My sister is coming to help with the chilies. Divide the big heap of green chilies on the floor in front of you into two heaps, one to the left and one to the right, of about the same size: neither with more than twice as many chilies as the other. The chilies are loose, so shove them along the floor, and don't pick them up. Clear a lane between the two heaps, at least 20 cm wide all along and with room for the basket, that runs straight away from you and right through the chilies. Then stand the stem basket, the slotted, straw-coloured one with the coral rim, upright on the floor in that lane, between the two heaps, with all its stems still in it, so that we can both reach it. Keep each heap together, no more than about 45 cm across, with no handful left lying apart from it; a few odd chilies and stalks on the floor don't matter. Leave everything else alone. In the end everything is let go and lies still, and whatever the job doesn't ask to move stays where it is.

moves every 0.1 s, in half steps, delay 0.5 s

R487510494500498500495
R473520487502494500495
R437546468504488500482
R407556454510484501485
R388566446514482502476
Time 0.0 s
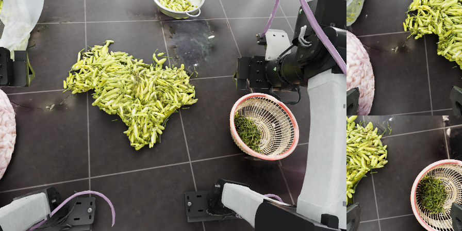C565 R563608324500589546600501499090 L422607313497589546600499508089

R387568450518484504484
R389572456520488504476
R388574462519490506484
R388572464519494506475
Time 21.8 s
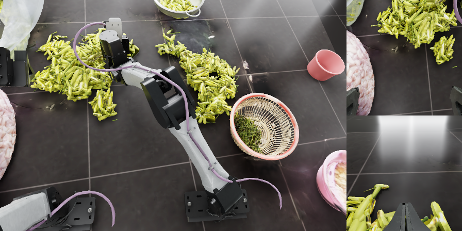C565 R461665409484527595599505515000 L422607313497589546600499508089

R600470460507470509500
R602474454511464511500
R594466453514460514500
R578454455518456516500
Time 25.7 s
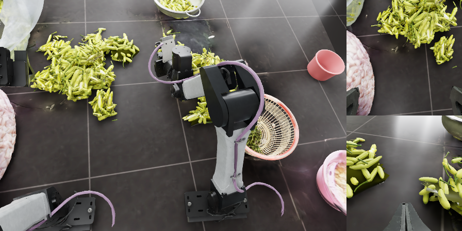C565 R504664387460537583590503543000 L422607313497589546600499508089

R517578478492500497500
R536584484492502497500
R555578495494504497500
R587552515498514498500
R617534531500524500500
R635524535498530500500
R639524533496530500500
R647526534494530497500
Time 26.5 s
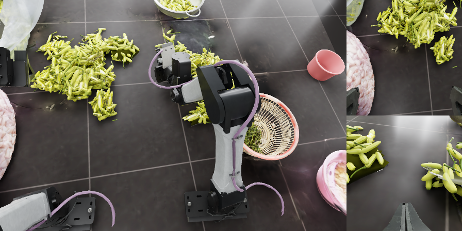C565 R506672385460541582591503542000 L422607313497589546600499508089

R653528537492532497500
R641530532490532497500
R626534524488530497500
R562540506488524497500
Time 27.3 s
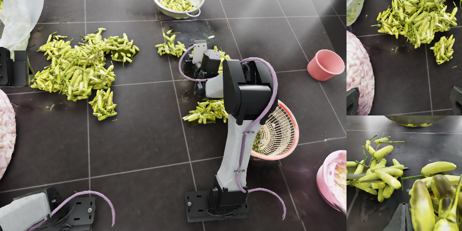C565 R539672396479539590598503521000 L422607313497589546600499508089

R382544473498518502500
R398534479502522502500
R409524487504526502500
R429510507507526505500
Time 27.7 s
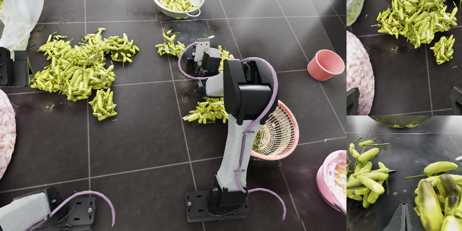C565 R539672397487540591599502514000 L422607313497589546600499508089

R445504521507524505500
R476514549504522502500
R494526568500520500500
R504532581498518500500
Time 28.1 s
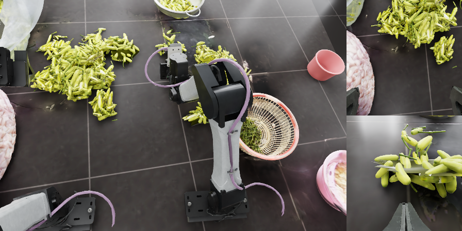C565 R514677391488542590599500513000 L422607313497589546600499508089

R504538581496514500500
R506542581494512497500
R508544584492512497500
R523548575492516497500
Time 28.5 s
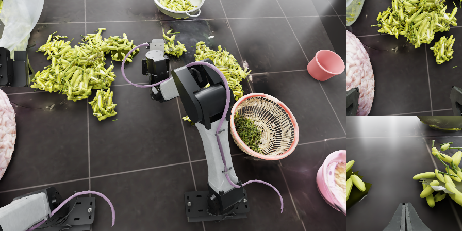C565 R500673396492535593600502508000 L422607313497589546600499508089

R534552567490520497500
R561558546490530497500
R582560534488538497500
R598554520488540497500
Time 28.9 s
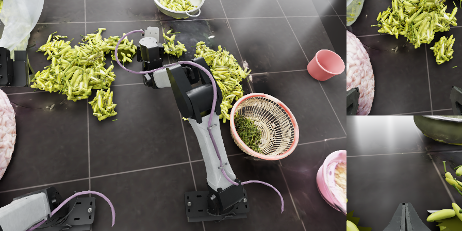C565 R496672411495531595600503505000 L422607313497589546600499508089

R605546515490540499500
R612538504494536499500
R615534498496530500500
R620534491496526500500
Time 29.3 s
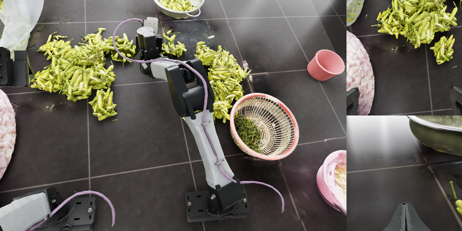C565 R497672421501530595600503498000 L422607313497589546600499508089

R623524487498524502500
R618496493504524502500
R620496491502522500500
R618496491502522500500
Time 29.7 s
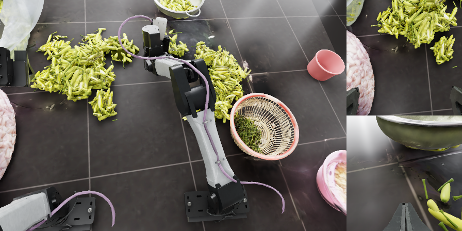C565 R508675423516533593599501483000 L422607313497589546600499508089

R618496489502520500500
R623496487500520498500
R625496487500520498500
R627496488500520498500
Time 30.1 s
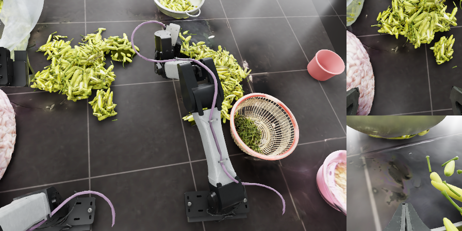C565 R523679421524535591597501474000 L422607313497589546600499508089

R629498486500522498500
R619498485500522498500
R609498485500520496500
R556494491499516496500
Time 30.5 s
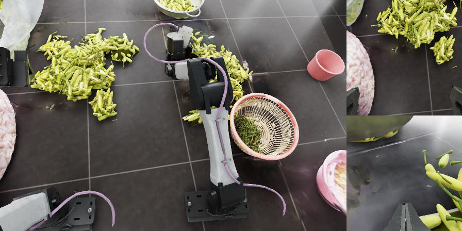C565 R534679420529535589595502469000 L422607313497589546600499508089

R509490495499512496500
R478488497498508498500
R466486500498506498500
R473486503
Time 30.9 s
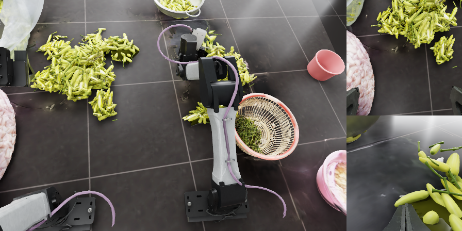C565 R550679418535534587592503461000 L422607313497589546600499508089

R492486503502506500500
R512488501504508502500
R518490502504508502500
R518490502504508502500
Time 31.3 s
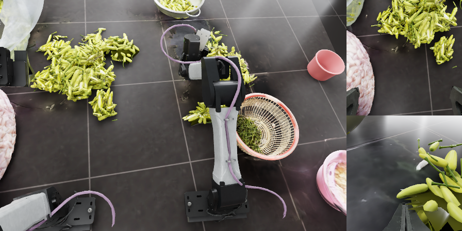C565 R552679418540535585590500457000 L422607313497589546600499508089

R516490502504508502500
R512490501504506502500
R508490503
R508492503
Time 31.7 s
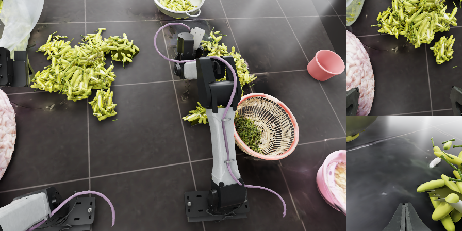C565 R548679418539535585591499459000 L422607313497589546600499508089

R506492503
R504496502
R504496500
R504496500
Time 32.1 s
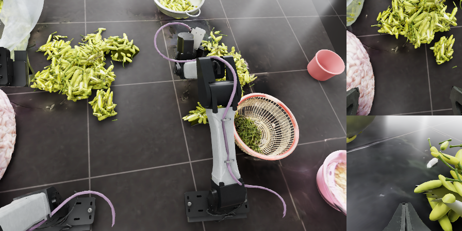C565 R548678417541535585590500457000 L422607313497589546600499508089

hold
hold
hold
hold
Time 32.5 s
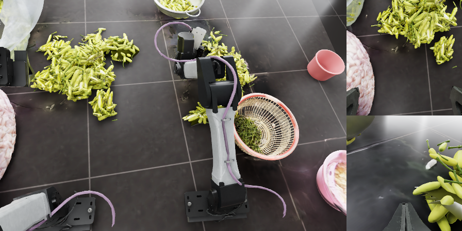C565 R549678418541534584590501456000 L422607313497589546600499508089

hold
R494490487
R491482475
R482484437498498500500
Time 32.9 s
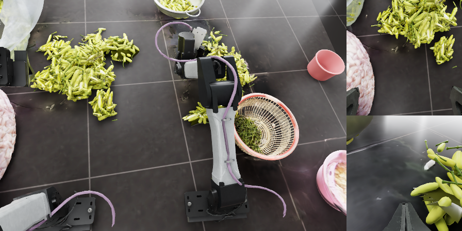C565 R549678418541534584590501456000 L422607313497589546600499508089

R473486410
R464494387500498502500
R450496381
R448498381503496504500
R454496381505498505500
R461496380507500505500
R462496380507500505500
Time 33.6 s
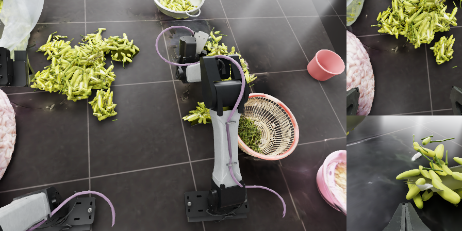C565 R550676407542537583589499455000 L422607313497589546600499508089

R463498378505500505500
R463500378505502505500
R465500377503502504500
R467502375503504504500
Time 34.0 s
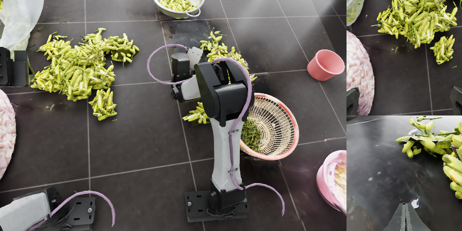C565 R543677387539540583591498458000 L422607313497589546600499508089

R472502372501504504500
R476504370
R480508371500506502500
R486514369496506500500
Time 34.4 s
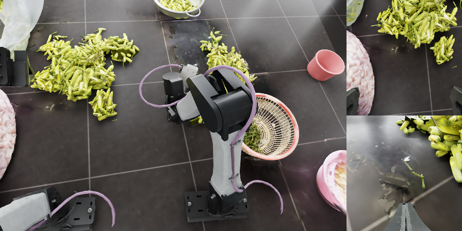C565 R536676367537540584592498460000 L422607313497589546600499508089

R495514380495508495500
R504514390493508493500
R527512429493508491500
R547510460491508489500
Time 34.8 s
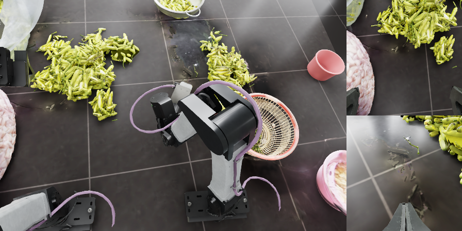C565 R529675348534540585593502462000 L422607313497589546600499508089

R565510494492506487500
R566508516494504487500
R563512530493498489500
R550514538493490491500
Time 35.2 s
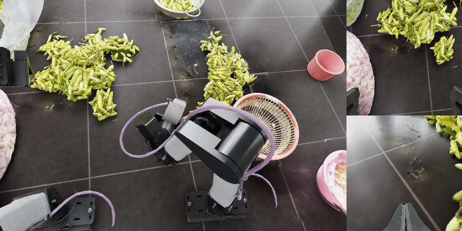C565 R522673332530541586593506464000 L422607313497589546600499508089

R541516543493486493500
R537520543491484493500
R535526543491482491500
R533528540493482491500
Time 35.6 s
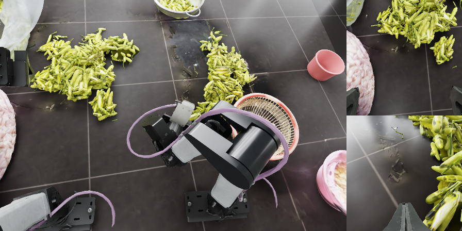C565 R531672332537541584591505458000 L422607313497589546600499508089

R533530540493480491500
R531528544495480493500
R533526546495482493500
R535530547493484493500
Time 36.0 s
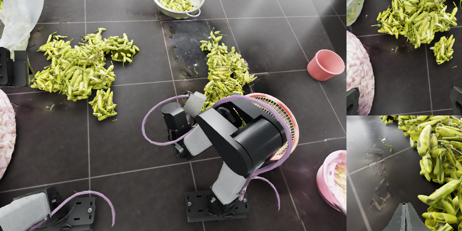C565 R541671340537540584590505457000 L422607313497589546600499508089

R535534543489484493500
R535538539487484492500
R536542537485484492500
R536546535485484494500
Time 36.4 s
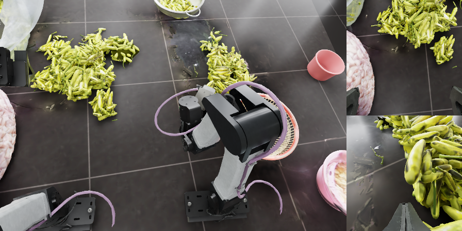C565 R548672348535539585591505460000 L422607313497589546600499508089

R529542526485486494500
R522542515483488494500
R498518488481488494500
R478490469482490496500
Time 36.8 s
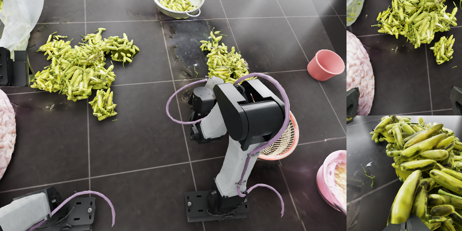C565 R556670358533536587592506462000 L422607313497589546600499508089

R470442464484492496500
R472406466488494497500
R487424456480490498500
R507464444466488498500
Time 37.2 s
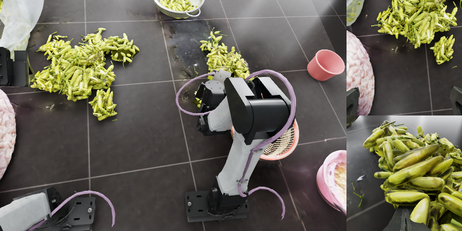C565 R561669364531535588593506465000 L422607313497589546600499508089

R532518419446478497500
R553548402432468500500
R560560387423458503500
R549566379421450506500
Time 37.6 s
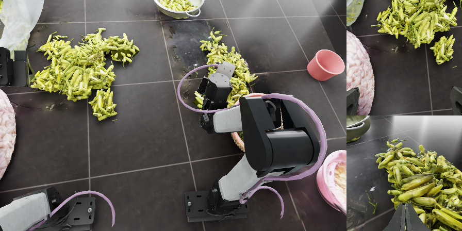C565 R559652361529533590594506467000 L422607313497589546600499508089

R531566381422444510500
R521564380424440515500
R498558399436444516500
R482548419450450516500
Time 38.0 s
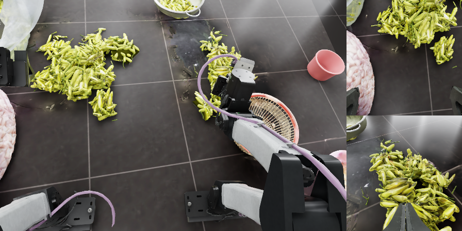C565 R569643351527544586595502469000 L422607313497589546600499508089

R464546449466460516500
R460542469476470515500
R466532484484480514500
R473524493490486513500
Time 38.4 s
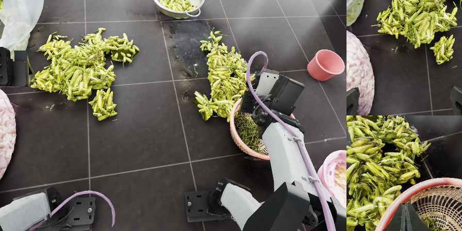C565 R585646334517569570598495481000 L422607313497589546600499508089

R478520497493488511500
R482518500495490509500
R486514498495492507500
R490506499497494506500
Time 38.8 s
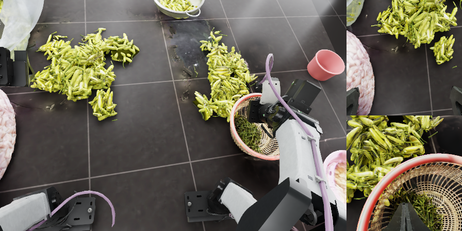C565 R584649327506579561600496495000 L422607313497589546600499508089

R494502499
hold
hold
hold
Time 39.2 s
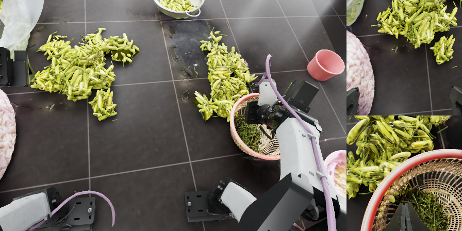C565 R581651326501581559600500499000 L422607313497589546600499508089

hold
R488504502498506500500
R471504506496510500500
R434508514490522501500
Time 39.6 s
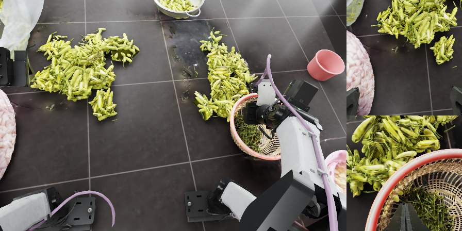C565 R580652326497581558600502502000 L422607313497589546600499508089

R403512518486532500500
R385514518484546500500
R387516516482558498500
R391516519480568498500
R394514525480574498500
R417524522486572496500
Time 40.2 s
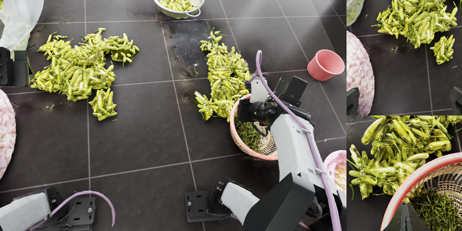C565 R575652328497583556600503502000 L422607313497589546600499508089

R438538514489568495500
R477570503495552493500
R498592502499538492500
R512592501505524491500
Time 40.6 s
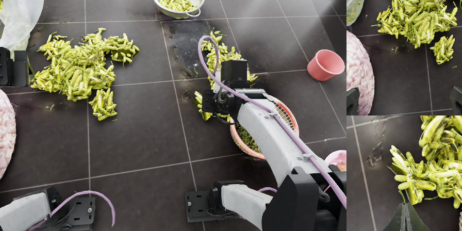C565 R547655332502589545599503490000 L422607313497589546600499508089

R514588504507516491500
R519566510511510493500
R524550515513508494500
R538528517513506494500
